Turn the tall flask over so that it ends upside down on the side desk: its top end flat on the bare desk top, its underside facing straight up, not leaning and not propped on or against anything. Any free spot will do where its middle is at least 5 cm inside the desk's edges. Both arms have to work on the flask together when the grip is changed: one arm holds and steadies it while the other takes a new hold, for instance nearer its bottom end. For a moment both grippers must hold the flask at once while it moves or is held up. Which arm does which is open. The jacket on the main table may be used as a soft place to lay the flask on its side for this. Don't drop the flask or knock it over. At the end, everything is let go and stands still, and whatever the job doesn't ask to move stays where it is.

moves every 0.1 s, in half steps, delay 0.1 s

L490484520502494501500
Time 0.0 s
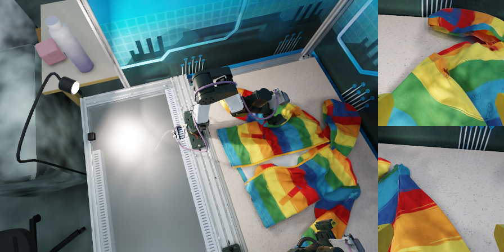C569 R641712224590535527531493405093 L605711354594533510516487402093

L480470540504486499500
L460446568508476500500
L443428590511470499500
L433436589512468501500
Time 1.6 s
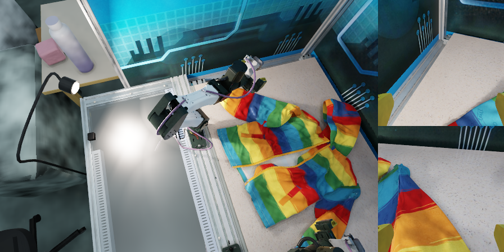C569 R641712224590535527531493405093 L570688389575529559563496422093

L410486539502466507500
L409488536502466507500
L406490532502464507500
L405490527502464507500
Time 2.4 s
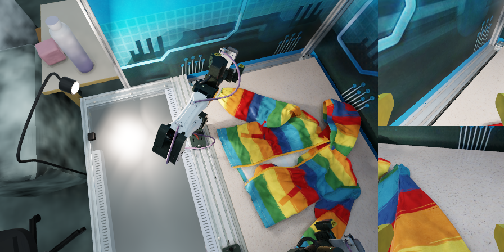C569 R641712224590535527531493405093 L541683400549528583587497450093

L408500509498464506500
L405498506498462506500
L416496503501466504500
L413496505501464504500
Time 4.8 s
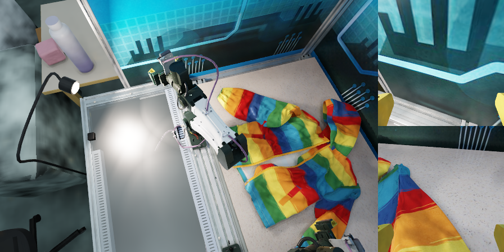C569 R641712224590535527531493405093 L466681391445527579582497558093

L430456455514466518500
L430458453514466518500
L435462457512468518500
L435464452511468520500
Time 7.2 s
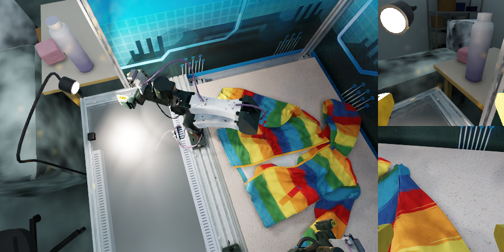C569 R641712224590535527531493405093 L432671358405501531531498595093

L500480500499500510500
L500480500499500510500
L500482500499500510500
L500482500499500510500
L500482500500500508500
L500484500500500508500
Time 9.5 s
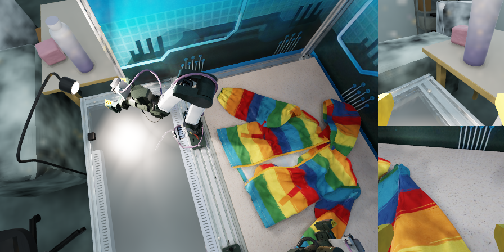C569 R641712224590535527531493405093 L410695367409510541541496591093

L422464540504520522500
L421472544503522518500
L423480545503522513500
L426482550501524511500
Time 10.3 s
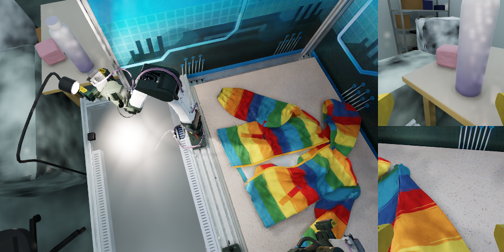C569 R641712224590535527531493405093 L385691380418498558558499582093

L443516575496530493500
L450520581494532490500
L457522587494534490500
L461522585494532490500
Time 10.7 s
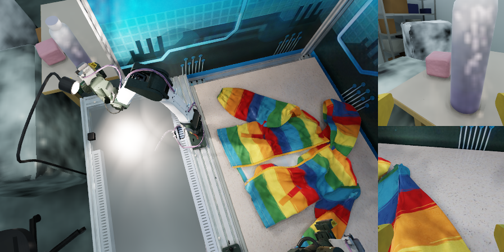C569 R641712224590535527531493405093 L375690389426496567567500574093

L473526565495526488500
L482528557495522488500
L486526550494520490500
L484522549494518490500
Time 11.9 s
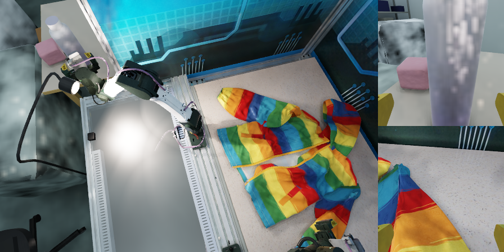C569 R641712224590535527531493405093 L367690405441498580580500559093

L496522520496508493500
L496522520496508493500
L497522518496506493500
L498520516496506493500
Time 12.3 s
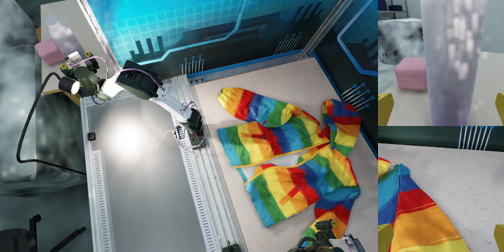C569 R641712224590535527531493405093 L366691406442498581581500558093

L499518516496506493500
L499518516498506493500
L499516516497506495500
L499516516497506495500
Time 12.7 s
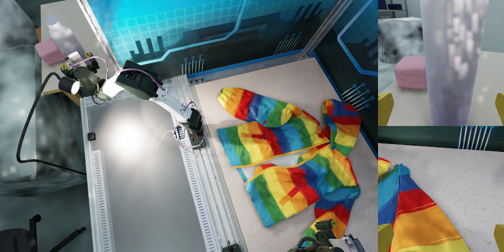C569 R641712224590535527531493405093 L366691406442499581581499558093

L498516516497504495500
L498516516497504495500
L498516516497504495500
L498516514497504495500
L498516514497504495500
L499516512497504495500
L499514510497504495500
L497512510497504495500
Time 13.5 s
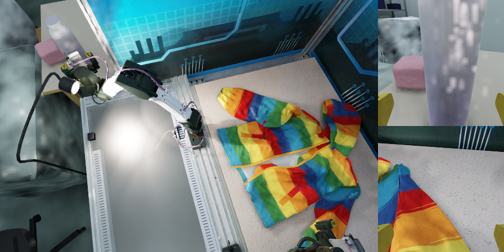C569 R641712224590535527531493405093 L366691407442499582582499558093

L497512510497504495500
L499512510497504495500
L500512508497504495500
L500514508497504495500
L500512508
L500512508
L500512508
L500512508
L490508528
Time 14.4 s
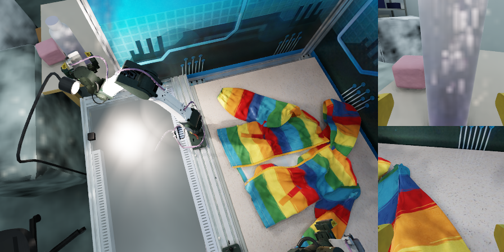C569 R641712224590535527531493405093 L366692407442500582582499558093

L483506547
L475502559
L472504561
L478508535
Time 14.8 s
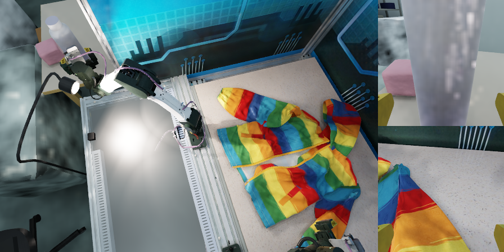C569 R641712224590535527531493405093 L364691415446499584584499554093

L473512523497492495500
L468514518497490495500
L463510521499490498500
L472512517499492496500
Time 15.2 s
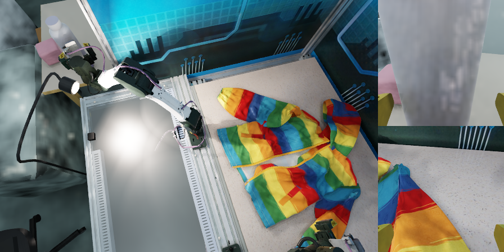C569 R641712224590535527531493405093 L361691421447500585585499553093

L478512512499492496500
L478510510499490496500
L476508510499490496500
L478508510499492496500
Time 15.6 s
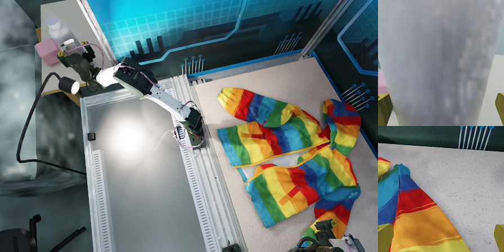C569 R641712224590535527531493405093 L359691424447500585585499553093

L480508511499492496500
L480510511499492498500
L483510508499492498500
L484510504499492498500
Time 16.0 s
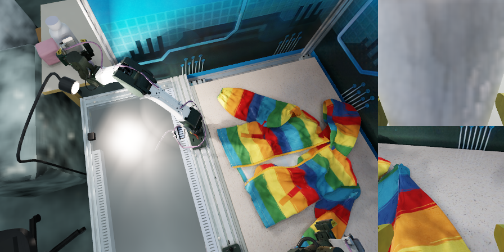C569 R641712224590535527531493405093 L358691426447500585585499553093

L487510501499492498500
L488508499499492498500
L488506499499492498500
L488506499499494498500
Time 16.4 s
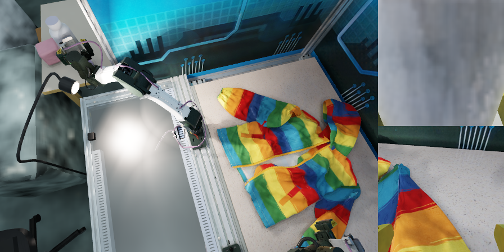C569 R641712224590535527531493405093 L357691426447501585585499553093

L490506499501494498500
L490506497501494498500
L490508497499494498500
L490508497501494498500
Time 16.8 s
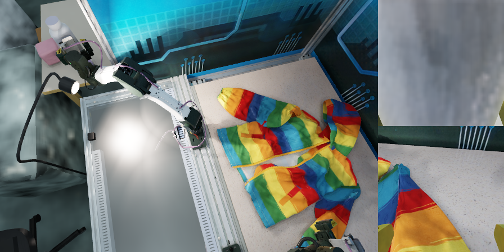C569 R641712224590535527531493405093 L357691427447501585585499553093

L490508497501494498500
L490506497501494498500
L490506497501494498500
L490504497500494500500
L490504497500494500500
L490504497500494500500
L490504497500494500500
L490504497500494500500
L492504498500494500500
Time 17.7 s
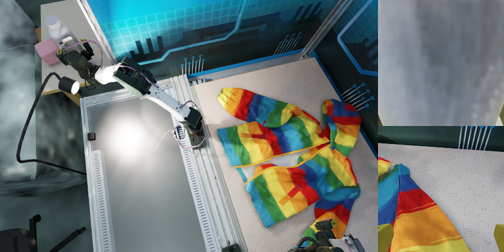C569 R641712224590535527531493405093 L357692427446501584584499554093

L494500498
L496498499
hold
hold
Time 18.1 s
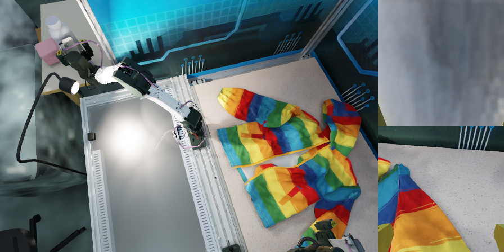C569 R641712224590535527531493405093 L356693426445501583583498555093

hold
hold
hold
hold
L500498500500500500460
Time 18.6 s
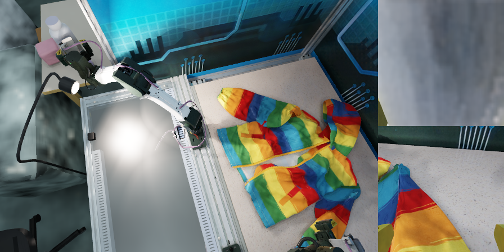C569 R641712224590535527531493405093 L356692426444501583583498556093

L500498500500500500460
L500498500500500500460
L500498500500500500460
L500498500500500500460
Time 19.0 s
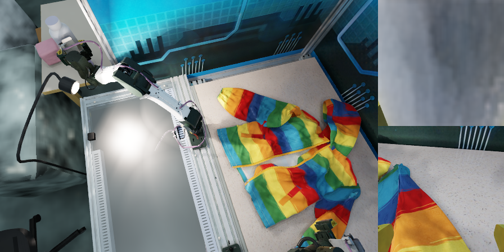C569 R641712224590535527531493405093 L356692426444501583583499556084

L500472500503500505490
L502448499506500510490
L502422499508500517490
L504398499509500521490
L505398497509500521490
L505400497510500522490
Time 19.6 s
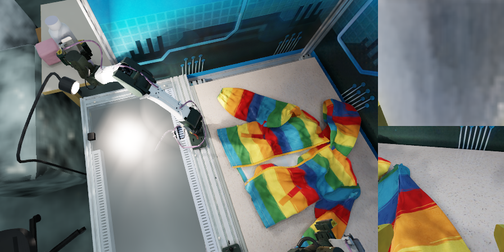C569 R641712224590535527531493405093 L356692426444502583583498556084

L505402497510500522490
L505402497510500522490
L505402495510500522490
L507402496510500522490
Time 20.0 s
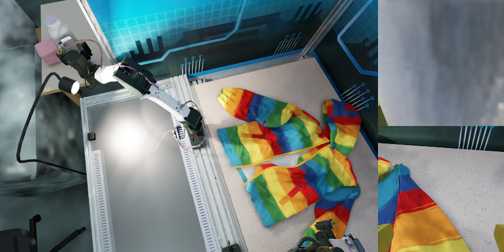C569 R641712224590535527531493405093 L355692426444503583583498556084

L507402496510500524490
L507402496510500522490
L507402496510500522490
L507402496510500524490
L507402496510500522490
L507402496510500522490
L507402496510500522490
L507402496510500522490
L507402496510500522490
L507404496510500522490
L507406496510500522490
L505408495510500522490
L507408496510500522490
L507406496510500522490
L507406496510500522490
L507408496510500522490
L507390496510500522490
L507374496510500522490
L507376496510500522490
L507378496510500522490
L509378496512500524490
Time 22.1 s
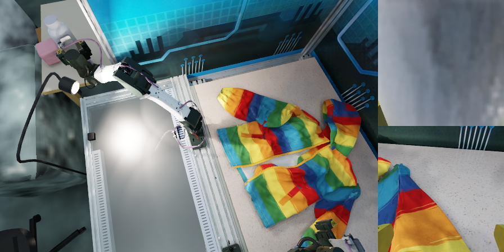C569 R641712224590535527531493405093 L355692426444504583583497556084

L509378496511502526490
L509378496511502526490
L509378496513502527490
L509378496513502527490
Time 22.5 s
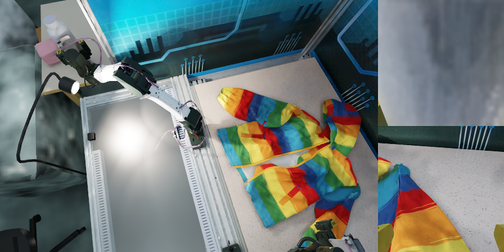C569 R641712224590535527531493405093 L355692427444505583583497556084

L511378497513502527490
L511378497513502527490
L509378496513502527490
L509378496513502529490
L511378497513502527490
L509378496513502529490
L500500500500500500490
hold
L500496500
L500494500
L504472499506500510490
L509450496510502517490
L509428496510502522490
L511406497513502527490
L511408497513502527490
L511410497513502527490
L511410497513502527490
L511410497513502527490
L511408497513502527490
L511408497513502527490
L511412497512502524490
L511412497512502524490
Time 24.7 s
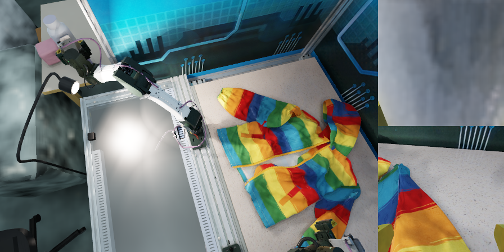C569 R641712224590535527531493405093 L355692427444505583583497556084

L511414497512502524490
L511412497512502524490
L511414497512502524490
L511414497512502524490
L511414497512502524490
L511414497512502524490
L511414497512502524490
L511418497512502524490
L509430496510502522490
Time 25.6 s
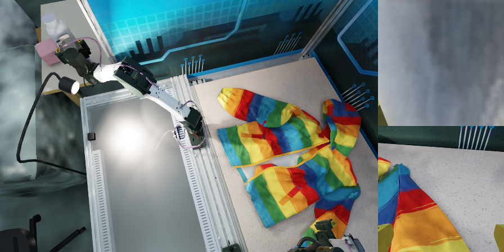C569 R641712224590535527531493405093 L355688426444502583583498556084

L507454498508502515490
L504464499504502507490
L502468501
L502474501
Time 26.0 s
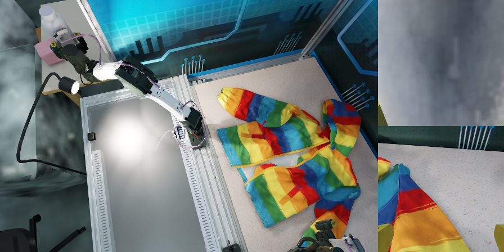C569 R641712224590535527531493405093 L356680426444495583583503556084

L502476501
L500480500
L499484502
L499488502
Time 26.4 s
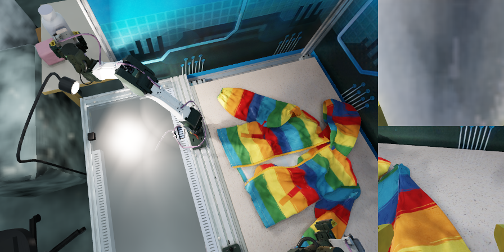C569 R641712224590535527531493405093 L356678426444495583582503556084

L499488502
L499488502
L499488502
L499488502
L499488502
L499486502
L500488500
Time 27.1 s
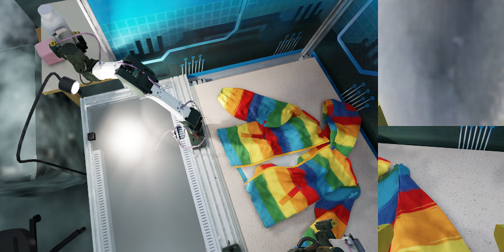C569 R641712224590535527531493405093 L356678426444495583583503556084

L500492500
L500492500
L500492500
L500492500
L500492500
L500492500
L500492500
L500494500
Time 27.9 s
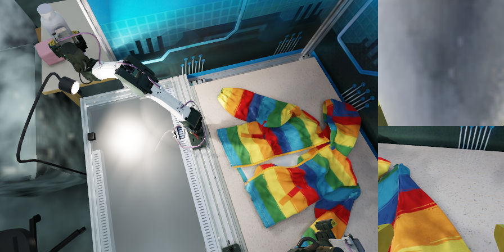C569 R641712224590535527531493405093 L356677426444495583583503556084

hold
hold
hold
hold
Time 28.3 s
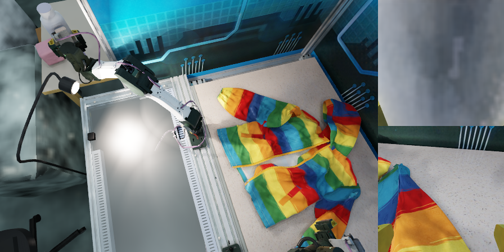C569 R641712224590535527531493405093 L356677426444494583583503556084

L501512496499498496490
L505522491496498491490
R492494508502498499500 L512534479494498486490
R485486517504496499500 L520548466493496481490
R468474531509494498500 L531554449493492481490
R454462543513492497500 L536554433494488484490
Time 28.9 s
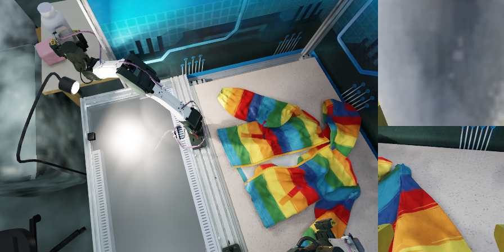C569 R640712225589535529533493406093 L359676425444497583583501556084

R445456547517492499500 L531548413496478491490
R446458545518494501500 L524530401499468498490
R456474529515498504500 L512514414501466504490
R455478527515498506500 L512502414502462509490
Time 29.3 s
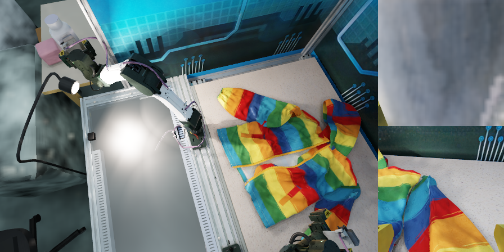C569 R633704235588529539541499409093 L367682414439506579579495561084

R451480528515498506500 L515500411503460511490
R454482524513498506500 L515508419502464509490
R451478526515498506500 L517512411502464507490
R449478525517498507500 L518516405502462507490
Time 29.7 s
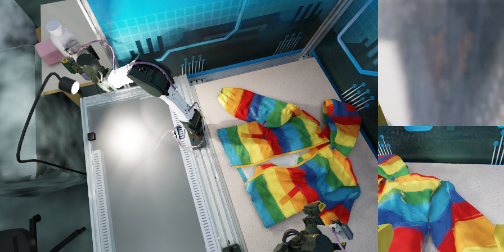C569 R626699241585526545545506411093 L371680405429504570570497571084

R455484520514498508500 L520520414501466504490
R450482521514498508500 L525520413501466504490
R448484521516498509500 L531516413501466504490
R453486520514498508500 L530518423501470504490
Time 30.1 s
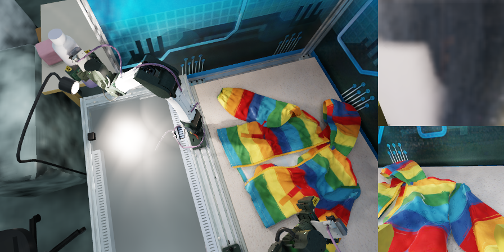C569 R618694247582523552550514415093 L376680394420504560560498580084

R449484517516498509500 L536518423501470504490
R445484518516500509500 L543518423500470506490
R451486513514500508500 L541524430501474504490
R449486512516500509500 L549522437501474502490
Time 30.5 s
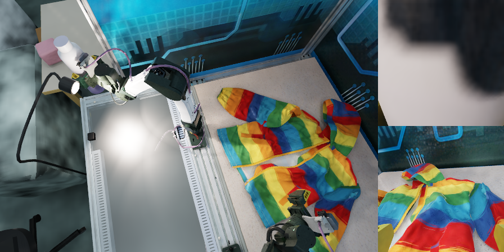C569 R608689253578520559555522419093 L384679385415504552552498585084

R447488510518500511500 L556520441501472504490
R451492511514500510500 L552524448501474502490
R447490510515500513500 L557522452501474502490
R444492507515500513500 L562524457499474502490
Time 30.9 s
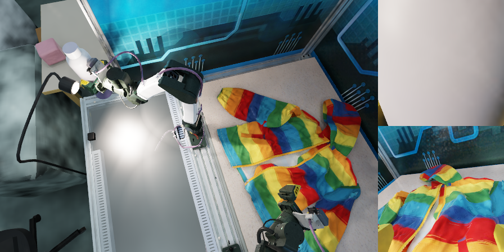C569 R599686258574517565559530425093 L393678378410503544544498590084

R451490505516500511500 L560530465500476500490
R449488504518500511500 L564530466500478500490
R445490505517502513500 L564536458499476498490
R449494502515502513500 L554542457497478495490
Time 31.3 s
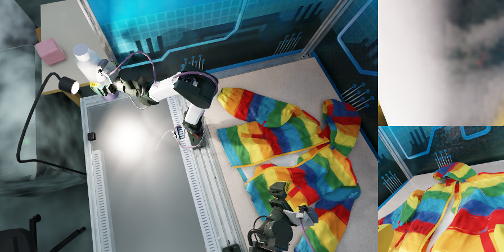C569 R589684262570515570561539431093 L404676374407499538538499593084

R448492500517502513500 L553544451498476493490
R448488500519502514500 L555550445496476491490
R452490499515502513500 L548564449496478486490
R449490498517502513500 L549572445495478482490
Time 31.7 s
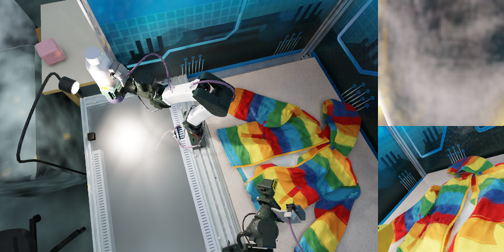C569 R578682265565513575563547438093 L415672368405493530530499595084

R445488497518502516500 L547574443493478479490
R453488497517502513500 L539578449494480477490
R451488498518502516500 L526578445503474476490
R446486501520502516500 L511582441512466472490
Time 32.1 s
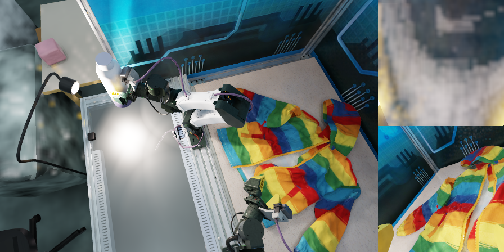C569 R567681266560511579563555444093 L424670361403491524525497597084

R451486503518502516500 L500590448513468470490
R449480504520502516500 L500590442516466471490
R445474505526504520500 L503584438520462472490
R453470505524504517500 L503578447517468476490
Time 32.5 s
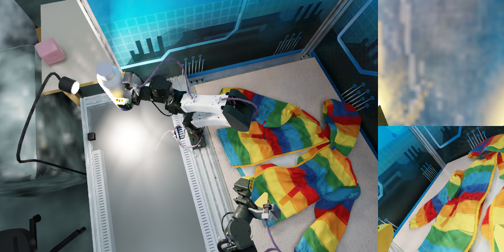C569 R557682267556511582562560450093 L426672355401493512513487598084

R448466508526502520500 L504572443519464478490
R444462507527502522500 L504572443522464479490
R450466507523502521500 L502576451517468478490
R444468507523500521500 L503578451521466479490
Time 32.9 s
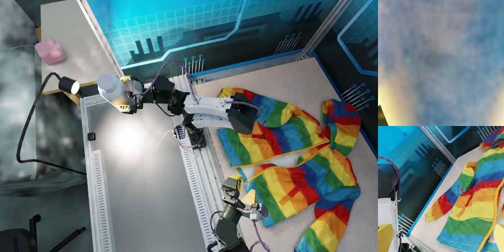C569 R546681269551508586560568458093 L428671347400493498500474596084

R442468506525502524500 L505578447522464479490
R448472506519500520500 L502578457516468480490
R442472506521500522500 L503576453518466480490
R438472505520500524500 L503576451521464483490
